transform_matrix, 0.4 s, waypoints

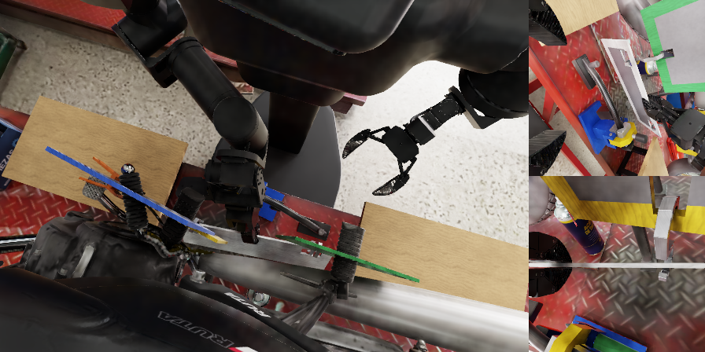R 264 9 148, 40 25 -88, -90 -9 -43, 5. L 55 202 154, 71 -50 -50, -57 -82 0, 104. Camera 246 31 926, -16 -5 -99, -30 95 0
right matrix: 0.186 -0.896 0.403 0.264 -0.965 -0.089 0.246 0.009 -0.185 -0.435 -0.881 0.148; gripper: 0.005
left matrix: 0.410 -0.574 0.709 0.055 -0.289 -0.819 -0.496 0.202 0.865 -0.001 -0.502 0.154; gripper: 0.104

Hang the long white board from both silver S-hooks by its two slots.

right matrix: 0.186 -0.896 0.403 0.264 -0.965 -0.090 0.245 0.008 -0.183 -0.435 -0.882 0.142; gripper: 0.000
left matrix: 0.411 -0.574 0.709 0.055 -0.290 -0.819 -0.495 0.202 0.864 -0.002 -0.503 0.154; gripper: 0.105
